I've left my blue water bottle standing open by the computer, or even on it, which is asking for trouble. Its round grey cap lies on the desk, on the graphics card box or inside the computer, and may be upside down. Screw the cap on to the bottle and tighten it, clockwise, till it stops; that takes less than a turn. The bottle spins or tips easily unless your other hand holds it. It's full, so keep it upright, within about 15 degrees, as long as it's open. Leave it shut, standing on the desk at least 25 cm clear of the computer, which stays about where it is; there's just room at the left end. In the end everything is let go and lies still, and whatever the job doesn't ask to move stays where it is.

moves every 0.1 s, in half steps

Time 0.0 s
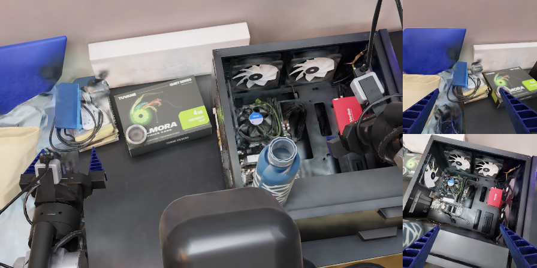C567 R574756365478583552591498541104e629698281 L433785365497525597600497504104e443780234

R496488499503496506500 L507504505496506502500
R490478497506492513500 L511510511493512505500
R492476501506494513500 L511508511493512505500e441492514
R494476499506494513500 L511508511493512505495e438488516
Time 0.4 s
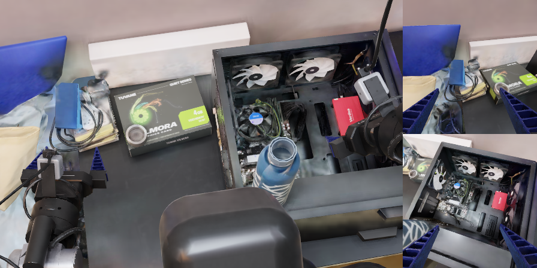C567 R572753364469580552589504546104e630701277 L435787367503530595600500497103e436779236

R490472499508492515500 L516510514491516507495
R490470499508492515500 L516510514491516507500
R490468499506490515500 L516510514491514507500
R494478501505494509500 L511506509494510503500
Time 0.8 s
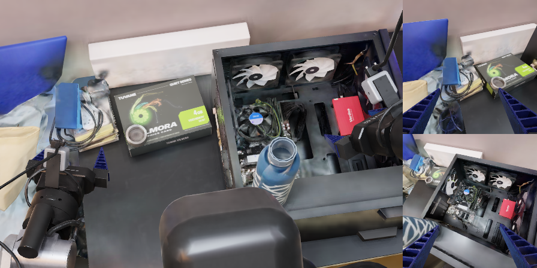C567 R570748363458574553585511552104e631706273 L438789369511536593599503487099e426776241

R496480501505496509500 L511506511495510505500
R490476497506492513500 L512510513491514507500
R492470499506492517500 L516510514491516505500
R492472499506492517500 L514510514491514507500
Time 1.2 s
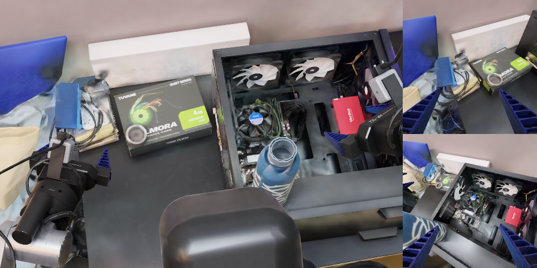C567 R568743362448567553580517558104e631709271 L440791371518542589597506477099e420774246

R496482501505496509500 L511508509495510505500
R494482499505496509500 L511506509494510503494
R487476496506492513500 L513510510491514505494
R487474496506490517500 L516510514491516507500
